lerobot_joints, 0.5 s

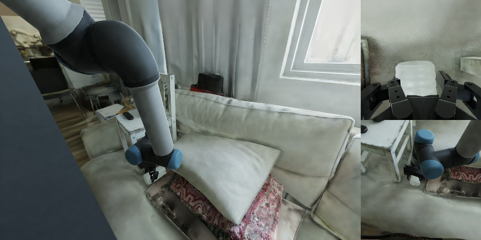R joints -166 47 32 -164 -77 209, 376 289 32, -15 19 -97, 29 95 14, 55. Camera 47 -237 661, 69 57 -45, 60 -79 -8
{"j1.pos": -166.0, "j2.pos": 47.5, "j3.pos": 31.6, "j4.pos": -163.6, "j5.pos": -77.4, "j6.pos": 209.5, "grip.pos": 64}

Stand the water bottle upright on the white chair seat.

{"j1.pos": -165.9, "j2.pos": 46.7, "j3.pos": 32.6, "j4.pos": -164.0, "j5.pos": -77.9, "j6.pos": 209.6, "grip.pos": 17}
